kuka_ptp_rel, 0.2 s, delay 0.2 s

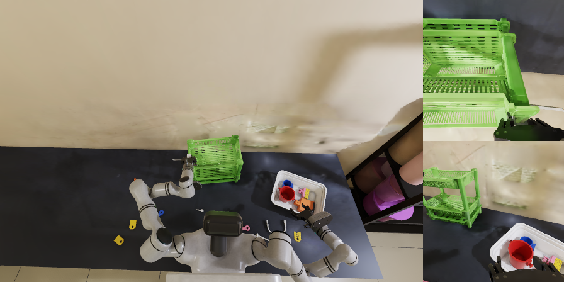R joints -20 100 -24 -99 -91 -106 118, 228 -427 232, 75 29 -60, 38 -93 2, 64. L joints -60 -80 121 115 152 98 -83, 489 172 297, 79 9 -61, -12 99 -2, 23. Camera -126 14 1422, 54 2 -84, 3 -100 -1

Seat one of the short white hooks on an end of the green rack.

L: PTP_REL {A1 0.05, A2 -0.01, A3 0.25, A4 -0.01, A5 0.12, A6 -0.14, A7 -0.14}
L: GRIP(35.0)
